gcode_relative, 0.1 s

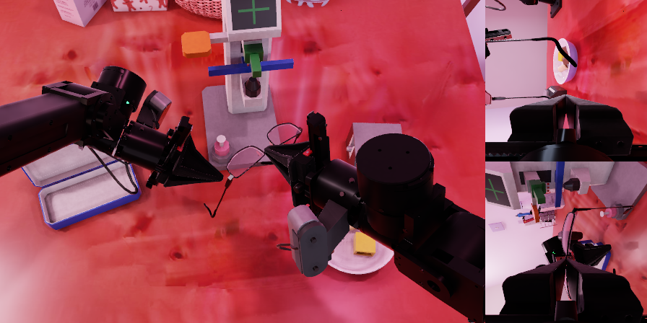R 286 -34 221, 64 68 -36, -34 -17 -92, 2. L 310 45 104, -19 -90 -39, -4 41 -91, 0. Camera 0 0 711, 48 1 -88, 2 -100 0

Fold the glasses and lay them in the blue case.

T1 G91 G1 X-5.1 Y2.4 Z2.0 A0.8 B0.2 C3.1 S0.0
T2 G91 G1 X-0.4 Y0.4 Z0.0
